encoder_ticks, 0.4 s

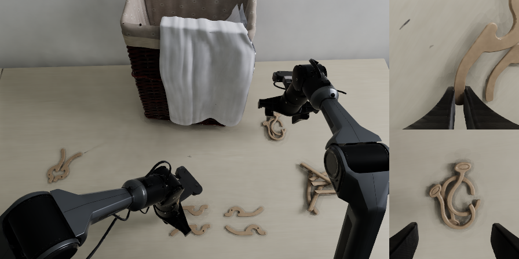R joints 5 126 -101 0 65 9, 458 -263 86, 7 1 -100, -10 -100 -1, 70. L joints -53 106 -56 -1 45 0, 183 61 40, -3 -1 -100, -77 -63 3, 8. Camera -2 3 855, 48 -1 -88, 0 -100 1
2099,3484,894,2045,2785,2153,70,1445,3259,1415,2031,2564,2053,8

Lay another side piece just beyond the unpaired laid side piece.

2099,3484,894,2045,2785,2153,70,1440,3297,1428,2027,2510,2060,0
